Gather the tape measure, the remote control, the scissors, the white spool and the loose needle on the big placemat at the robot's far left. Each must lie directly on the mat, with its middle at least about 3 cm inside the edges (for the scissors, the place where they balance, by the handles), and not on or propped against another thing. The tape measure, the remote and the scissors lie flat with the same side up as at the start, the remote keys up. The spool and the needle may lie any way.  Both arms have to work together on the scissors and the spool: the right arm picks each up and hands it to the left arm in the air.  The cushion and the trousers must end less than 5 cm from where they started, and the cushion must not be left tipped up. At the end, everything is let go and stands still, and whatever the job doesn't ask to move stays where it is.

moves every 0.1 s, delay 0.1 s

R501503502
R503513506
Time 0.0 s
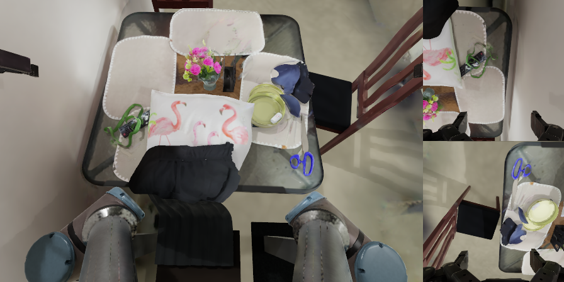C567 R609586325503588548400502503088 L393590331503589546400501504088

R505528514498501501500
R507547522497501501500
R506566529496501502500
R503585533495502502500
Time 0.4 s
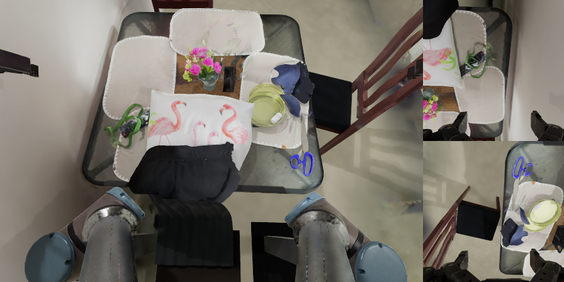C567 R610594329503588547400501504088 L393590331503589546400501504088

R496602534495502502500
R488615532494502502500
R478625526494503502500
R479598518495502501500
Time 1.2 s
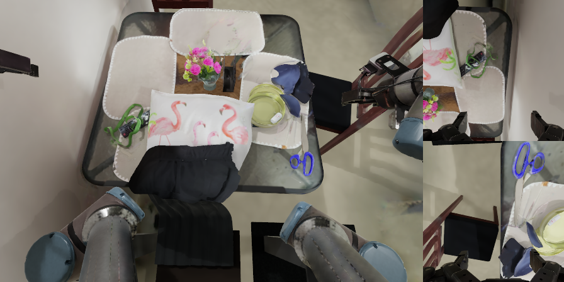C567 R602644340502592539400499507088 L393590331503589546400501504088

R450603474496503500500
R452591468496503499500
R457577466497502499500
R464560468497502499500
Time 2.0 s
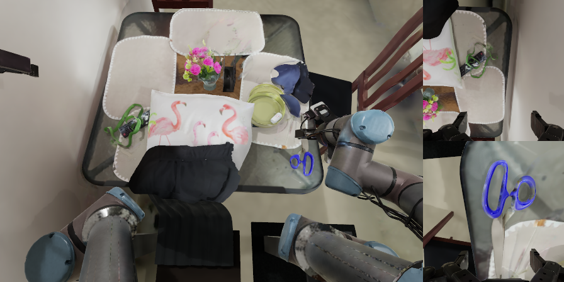C567 R585678328504594534401500511088 L393590331503589546400501504088

R497503497
R499502499
hold
hold
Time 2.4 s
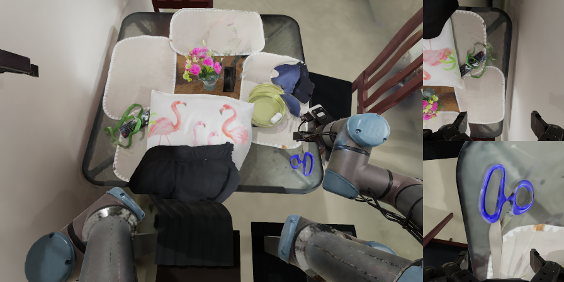C567 R584679328504594534401500511088 L393590331503589546400501504088

hold
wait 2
R501509501
R502526501
R502534500
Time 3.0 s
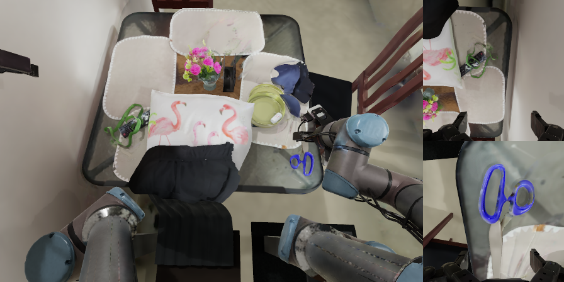C567 R584679328504594534401500511088 L393590331503589546400501504088

R501530499
R501521499
R500512499
R500506500
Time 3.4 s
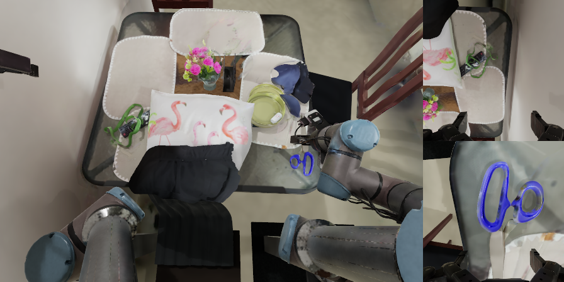C567 R584686328504594534401500511088 L393590331503589546400501504088

R500503500
hold
hold
hold
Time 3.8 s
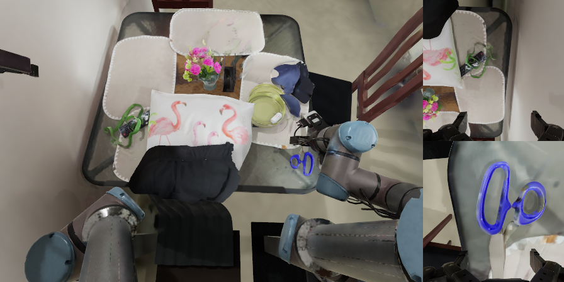C567 R584688328504594534401500511088 L393590331503589546400501504088

hold
R500499500500500500460
R500499500500500500460
R500499500500500500460
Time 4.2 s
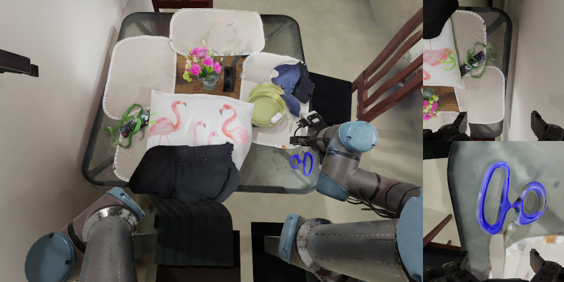C567 R584688328504594534401500511088 L393590331503589546400501504088

hold
R500499500500500500460
R500500500500500500460
R500500500500500500460
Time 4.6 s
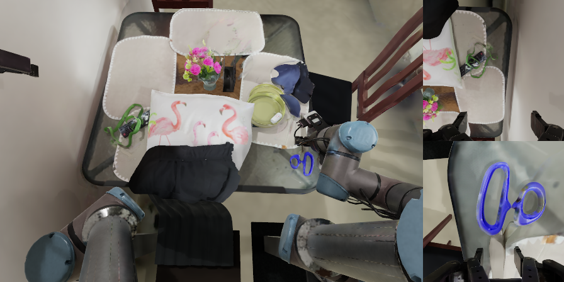C567 R584687328504594534401500511048 L393590331503589546400501504088

R501500501500500500460
R501500501500500500465
R500500500500500500479
R500500500500500500479
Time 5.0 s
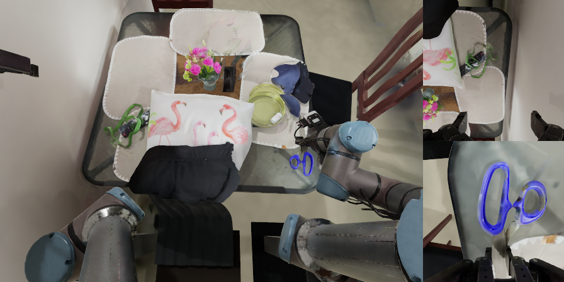C567 R584687328504594534401500511022 L393590331503589546400501504088

R500500500500500500479
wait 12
R500496500
R500491500
R499472500
R497454501
R484441503
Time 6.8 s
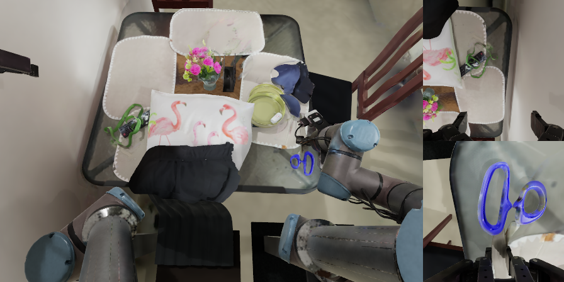C567 R584684328504594533401500511022 L393590331503589546400501504088

R472433505
R459431507
R451430508
R457444507
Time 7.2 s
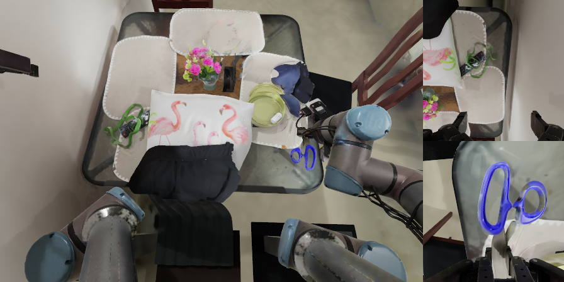C567 R577668329504594533401500511022 L393590331503589546400501504088

R466457505
R478473503
R487484501
R494492500
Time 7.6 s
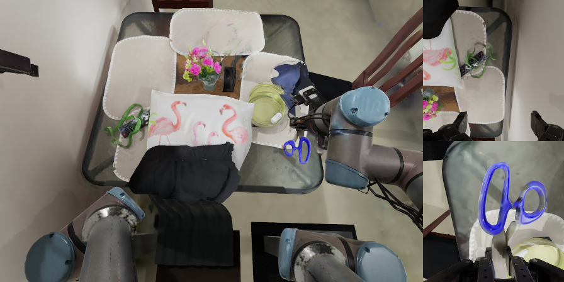C567 R570659331504594533401500511022 L393590331503589546400501504088

R497496500
R499498500
hold
hold
